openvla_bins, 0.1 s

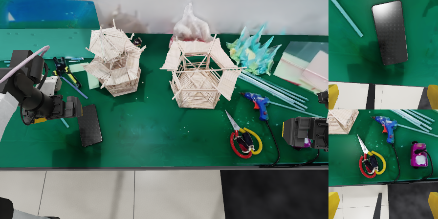R 349 47 536, 2 -7 100, 100 4 -2, 94. L -317 17 686, 6 30 95, 99 -15 -1, 94. Camera 813, 0 -43 -90

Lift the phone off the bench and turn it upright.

128 128 128 128 128 128 255 133 127 142 120 125 124 255
